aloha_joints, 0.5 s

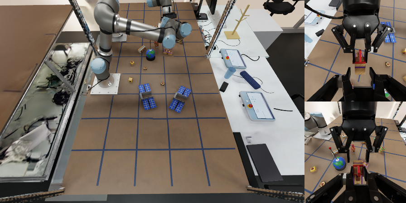R joints 86 -69 82 -83 -49 242, 588 -111 279, -20 69 -69, 96 27 -1, 31. L joints -109 -110 -86 -58 67 52, 578 -75 281, 12 -47 -88, -96 -28 1, 55. Camera 434 -1131 991, -1 49 -87, 100 -1 -1
[-1.896, -1.923, -1.499, -1.007, 1.170, 0.900, 0.63, 1.496, -1.209, 1.430, -1.451, -0.848, 4.226, 0.35]

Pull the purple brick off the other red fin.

[-1.903, -1.937, -1.505, -0.987, 1.172, 0.893, 0.63, 1.496, -1.209, 1.430, -1.451, -0.848, 4.226, 0.00]
